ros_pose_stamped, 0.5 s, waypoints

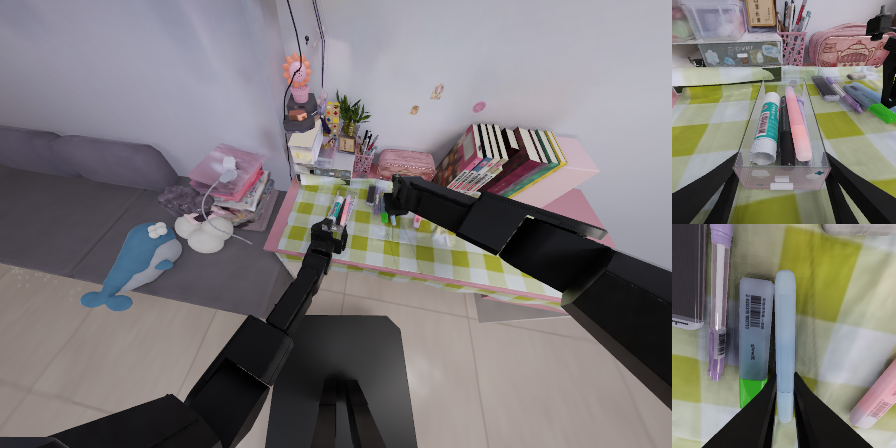R 603 -184 17, 11 0 -99, 2 -100 0, 14. L 543 30 36, 92 -30 -25, -31 -95 0, 71. Base. Camera 216 25 598, 51 0 -86, 1 -100 0
right_pose: {position: {x: 0.6035, y: -0.1836, z: 0.0173}, orientation: {x: -0.999, y: -0.009, z: -0.053, w: 0.000}}
right_gripper: {position: 0.0142}
left_pose: {position: {x: 0.5427, y: 0.0305, z: 0.0357}, orientation: {x: 0.782, y: -0.123, z: 0.604, w: 0.095}}
left_gripper: {position: 0.0713}
base: {forward: 0.0000, left: 0.0000, turn_left: 0.000}

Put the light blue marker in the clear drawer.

right_pose: {position: {x: 0.5926, y: -0.1739, z: 0.0561}, orientation: {x: -0.999, y: 0.013, z: -0.032, w: 0.001}}
right_gripper: {position: 0.0000}
left_pose: {position: {x: 0.5428, y: 0.0305, z: 0.0357}, orientation: {x: 0.782, y: -0.123, z: 0.604, w: 0.095}}
left_gripper: {position: 0.0599}
